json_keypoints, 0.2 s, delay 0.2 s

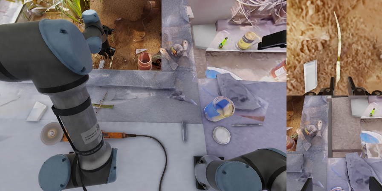R 374 -363 432, 48 2 -88, 0 -100 -2, 88. L 659 268 -14, 2 -3 -100, -9 -100 3, 24. Camera 76 2 767, 37 3 -93, 4 -100 -1
{"right": {"points": [316.2, -365.5, 536.9, 373.8, -309.6, 432.8, 374.3, -417.1, 430.8]}, "left": {"points": [656.5, 271.6, 106.4, 657.1, 246.4, -13.0, 660.9, 290.0, -14.1]}}

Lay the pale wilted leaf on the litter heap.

{"right": {"points": [316.2, -365.5, 536.9, 373.9, -309.5, 432.8, 374.3, -417.1, 430.9]}, "left": {"points": [656.1, 270.8, 101.4, 656.2, 245.1, -17.9, 660.0, 289.2, -19.2]}}
